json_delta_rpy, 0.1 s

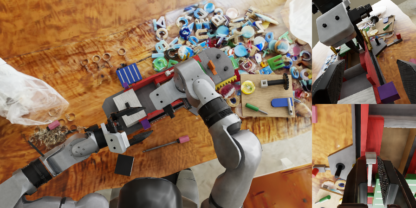R 315 -64 109, 0 1 -100, 86 52 1, 12. L 230 28 156, 42 -89 -16, -83 -31 -46, 60. Camera 117 -2 846, 23 1 -97, 4 -100 0

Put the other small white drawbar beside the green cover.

{"right": {"grip": 0.30}, "left": {"position": {"x": 1.2, "y": 5.0, "z": 0.6}, "grip": 0.74}}
